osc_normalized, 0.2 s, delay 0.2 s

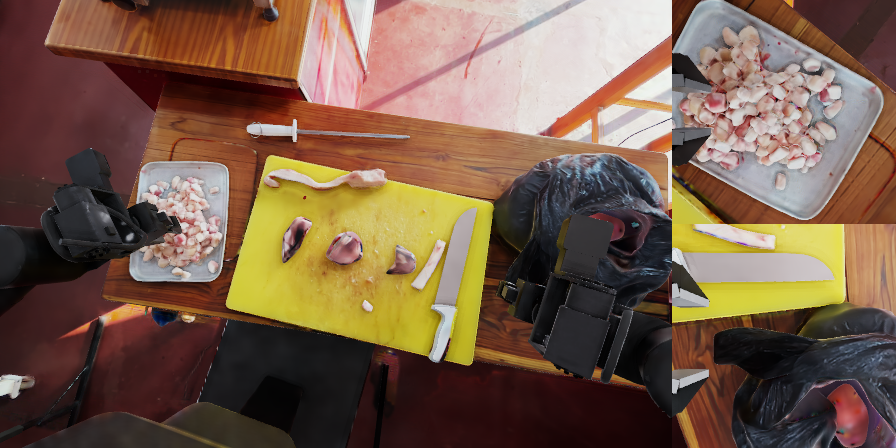R 323 -383 175, 20 -22 -95, -3 -97 22, 53. L 235 284 101, 9 2 -100, 73 -69 5, 31. Camera 240 -70 734, 18 6 -98, 31 -95 0

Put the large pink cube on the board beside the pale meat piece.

[-0.001, -0.031, 0.013, 0.005, -0.001, 0.000, -0.02, -0.018, -0.005, -0.013, -0.006, 0.031, 0.034, 0.41]
